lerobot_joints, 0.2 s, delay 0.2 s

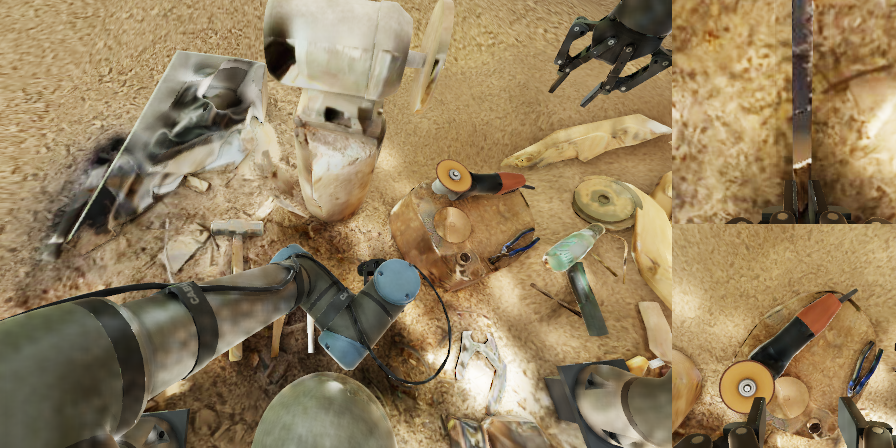R joints -60 -97 -77 -96 92 70, 530 -331 477, 0 0 -100, -64 -77 0, 52. L joints -139 -122 -115 -35 86 -48, 238 -12 42, -5 -4 -100, -1 -100 4, 11. Camera 166 129 796, 41 -8 -91, -9 -99 5
{"right_j1.pos": -59.7, "right_j2.pos": -96.5, "right_j3.pos": -77.1, "right_j4.pos": -96.1, "right_j5.pos": 91.5, "right_j6.pos": 70.0, "right_grip.pos": 59, "left_j1.pos": -138.6, "left_j2.pos": -122.0, "left_j3.pos": -114.6, "left_j4.pos": -35.3, "left_j5.pos": 86.0, "left_j6.pos": -48.3, "left_grip.pos": 12}

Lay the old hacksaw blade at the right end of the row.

{"right_j1.pos": -59.7, "right_j2.pos": -96.5, "right_j3.pos": -77.1, "right_j4.pos": -96.1, "right_j5.pos": 91.5, "right_j6.pos": 70.0, "right_grip.pos": 58, "left_j1.pos": -138.3, "left_j2.pos": -124.6, "left_j3.pos": -114.9, "left_j4.pos": -32.3, "left_j5.pos": 86.0, "left_j6.pos": -48.1, "left_grip.pos": 0}
